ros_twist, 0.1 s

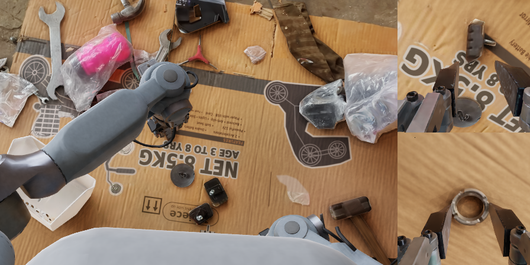R 144 -158 15, -1 3 -100, 87 50 0, 38. L 414 85 64, 0 3 -100, 51 -86 -3, 35. Camera 92 -1 1211, 27 1 -96, 5 -100 0

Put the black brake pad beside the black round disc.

right_twist: {linear: {x: 0.004, y: 0.007, z: 0.008}, angular: {x: 0.03, y: 0.01, z: 0.00}}
right_gripper: {position: 0.000}
left_twist: {linear: {x: 0.032, y: 0.025, z: -0.002}, angular: {x: 0.01, y: -0.01, z: 0.03}}
left_gripper: {position: 0.038}
